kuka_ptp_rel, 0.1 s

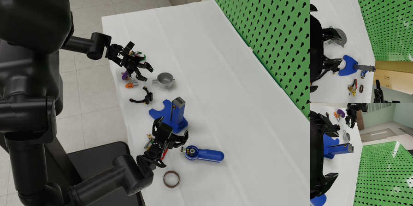R joints 12 -28 9 -109 -25 12 29, 461 -128 184, 67 72 -17, 71 -69 -10, 105. L joints 23 43 -5 -110 24 9 -22, 424 231 117, 72 -58 -38, -65 -76 -7, 61. Camera 242 -662 1050, 14 60 -79, 97 -23 0

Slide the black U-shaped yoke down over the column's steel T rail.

R: PTP_REL {A1 -0.23, A2 -0.50, A3 0.49, A4 0.31, A5 -0.27, A6 0.03, A7 1.30}
L: PTP_REL {A1 0.85, A2 0.85, A3 -0.16, A4 -0.40, A5 -0.01, A6 0.05, A7 -0.74}
L: GRIP(60.7)
